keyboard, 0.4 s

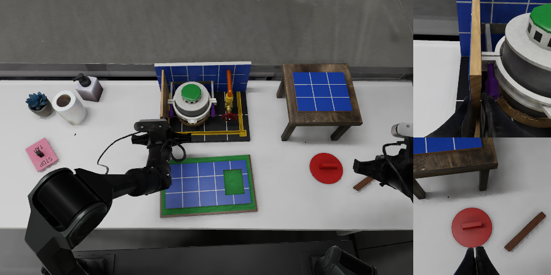R 360 568 207, 9 80 60, 99 0 -15, 0. L -124 748 391, -2 42 91, 100 -1 3, 6. Camera 849, 0 91 42, 100 0 0

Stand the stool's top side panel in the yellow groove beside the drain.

L> a1 f5 w3 k2 x6
